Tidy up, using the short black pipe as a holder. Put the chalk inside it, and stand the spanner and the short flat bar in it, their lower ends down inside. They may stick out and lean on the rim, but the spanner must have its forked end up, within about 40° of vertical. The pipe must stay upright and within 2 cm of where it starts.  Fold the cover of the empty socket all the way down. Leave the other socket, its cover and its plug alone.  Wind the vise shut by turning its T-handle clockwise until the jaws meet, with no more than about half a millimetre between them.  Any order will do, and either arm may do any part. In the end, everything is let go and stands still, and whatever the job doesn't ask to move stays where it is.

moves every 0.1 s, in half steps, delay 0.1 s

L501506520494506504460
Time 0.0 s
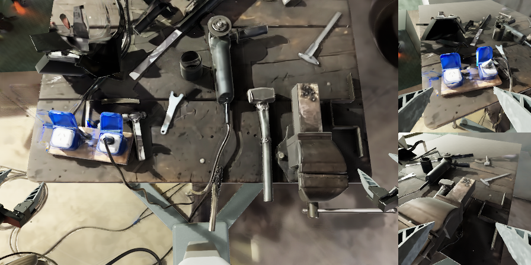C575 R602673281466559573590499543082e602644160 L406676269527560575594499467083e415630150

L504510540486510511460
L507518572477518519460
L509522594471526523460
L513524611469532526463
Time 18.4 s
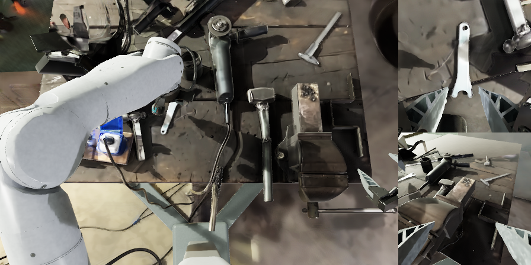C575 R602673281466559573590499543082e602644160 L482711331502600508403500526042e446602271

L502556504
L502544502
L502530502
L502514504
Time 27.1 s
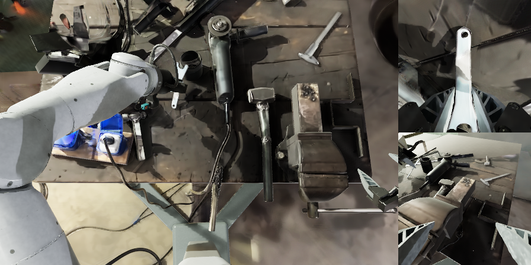C575 R602673281466559573590499543082e602644160 L488711346542584534413527541023e430608269

L492444496502500498490
L490426500506500498490
L503412518520504493490
L515406529530506491490
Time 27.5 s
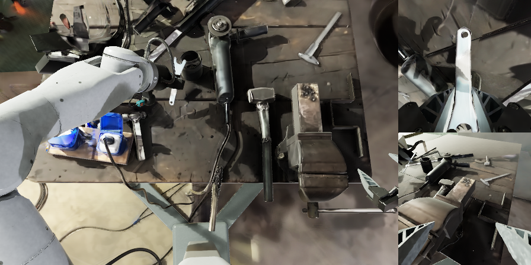C575 R602673281466559573590499543082e602644160 L487700346543582536414527542023e428603265

L522410537537506488490
L524412543543506488490
L526428545546506490490
L528440547550506490490
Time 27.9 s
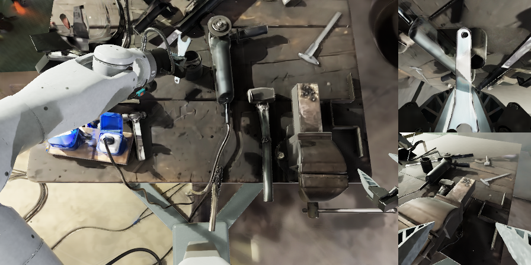C575 R602673281466559573590499543082e602644160 L492682354551565556418520553023e424599261

L530468545550504492490
L528494543548502492490
L523514529534502494490e511550529
L515524521524500497490e511544523
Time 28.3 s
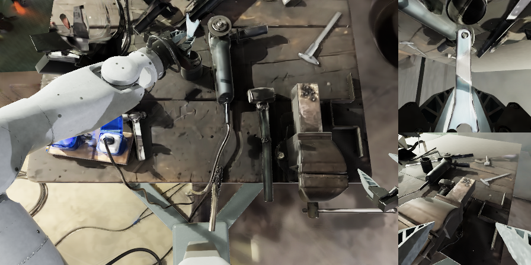C575 R602673281466559573590499543082e602644160 L498674364556539573420504560023e424604264

L507514512512500497490
L504512502
hold
hold
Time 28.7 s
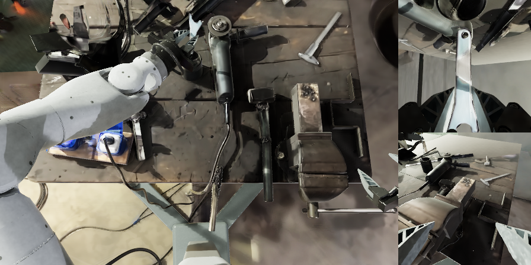C575 R602673281466559573590499543082e602644160 L499676366557532576420501560023e426609267

hold
L500520498
L502536498
L502556498
L500566500
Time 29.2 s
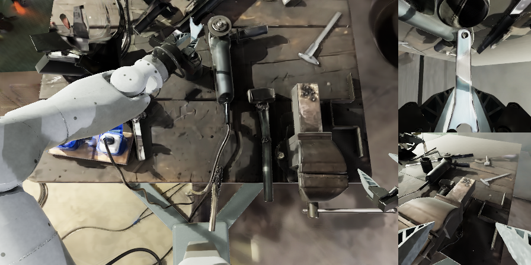C575 R602673281466559573590499543082e602644160 L500681366557532576420501560023e427611268

L498572500
L498572498
L498558498
L498544498
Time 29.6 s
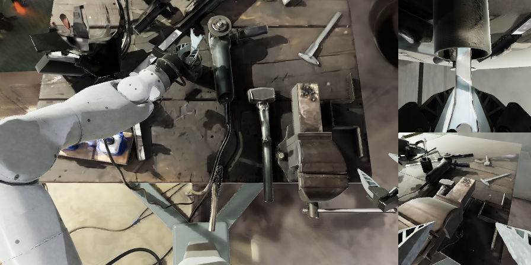C575 R602673281466559573590499543082e602644160 L500693366557532576420501560023e429619271

L498526500
L500520500
L500510500
L500504500
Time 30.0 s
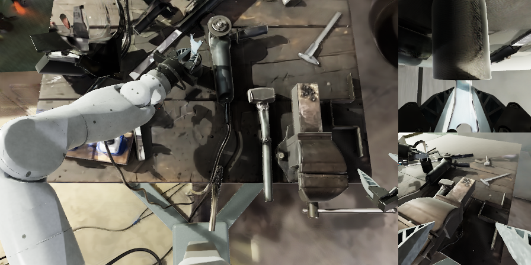C575 R602673281466559573590499543082e602644160 L500698366557532576420501560023e430622272

hold
hold
L500502500500500500516
L500502500500500500516
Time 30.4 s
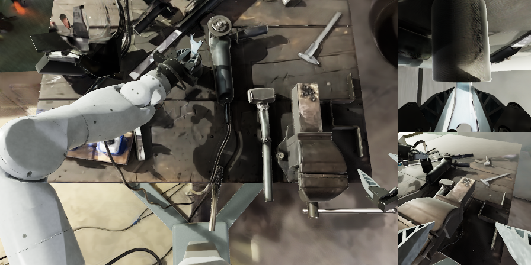C575 R602673281466559573590499543082e602644160 L499699366557532576420501560024e430623272

L500500500500500500513
L500500498
hold
hold
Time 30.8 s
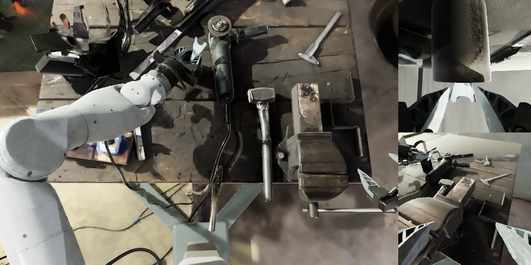C575 R602673281466559573590499543082e602644160 L500699366557532576420501560038e431623272

hold
hold
hold
hold
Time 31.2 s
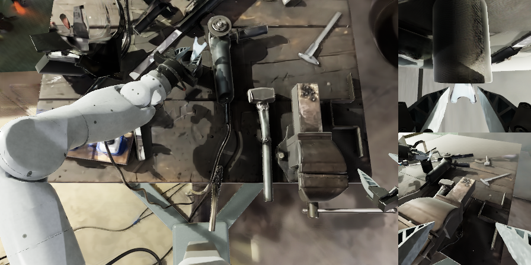C575 R602673281466559573590499543082e602644160 L500699366557532576420501560038e430622272

hold
L489492486
L479486473
L466468462
L462454458
L470452467
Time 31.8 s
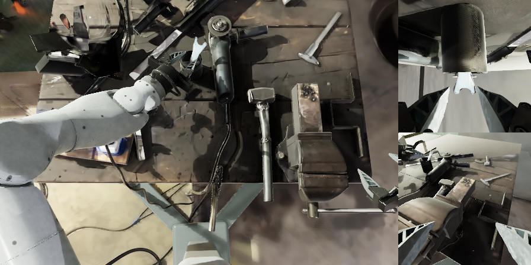C575 R602673281466559573590499543082e602644160 L496695360557533575420500560038e426618269

L479462477
L489480488
L494494496
hold
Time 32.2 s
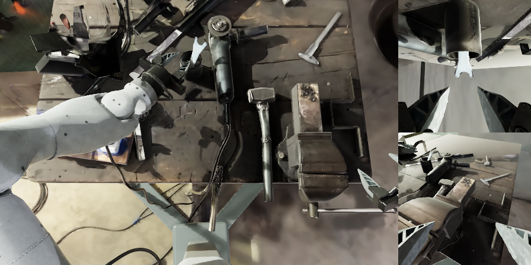C575 R602673281466559573590499543082e602644160 L492689356557532576420501560038e421612265

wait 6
L490506494497500512492
L482510491495502524492
L471512485490506539495
L465516480486508549500
